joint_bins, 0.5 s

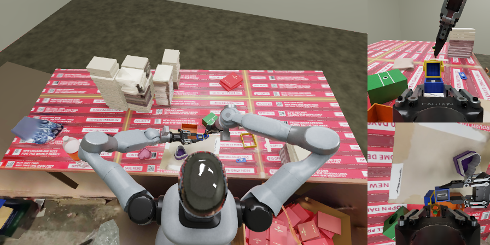R joints -112 -47 85 112 -6 24 -46, 471 -66 171, 28 30 -91, -9 95 29, 19. L joints 141 43 -77 -97 -81 -24 27, 472 -22 109, 16 -95 -28, -99 -16 0, 36. Camera -154 36 1192, 56 3 -83, 3 -100 -2

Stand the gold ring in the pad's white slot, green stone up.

120 114 129 130 113 115 131 18 128 128 128 128 128 128 128 0
